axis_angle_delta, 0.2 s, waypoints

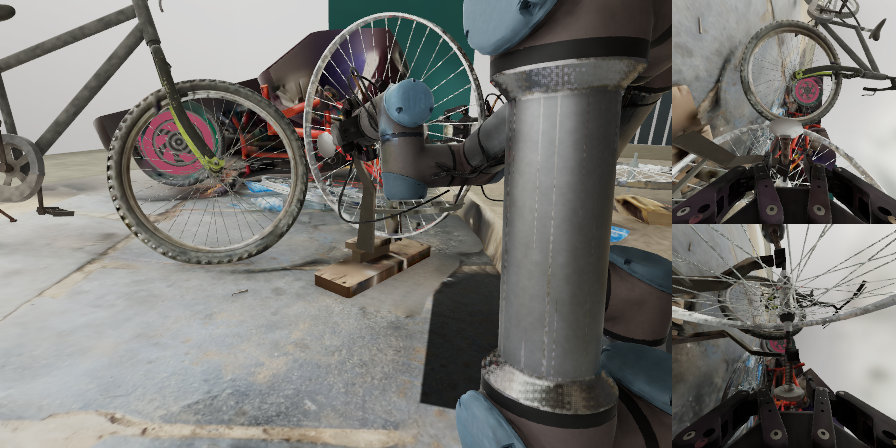R 502 -496 402, 99 -9 -4, 3 -8 100, 48. L 590 -175 409, 74 -62 -26, 36 4 93, 48. Camera 94 660 501, 51 -81 -30, -84 -54 0

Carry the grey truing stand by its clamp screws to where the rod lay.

right position: 3.6 -0.4 -0.1; rotation: -0.33 -0.79 0.52 0.2; gripper: 4.8
left position: 2.6 -2.3 -1.1; rotation: -0.37 -0.91 0.19 0.1; gripper: 4.8
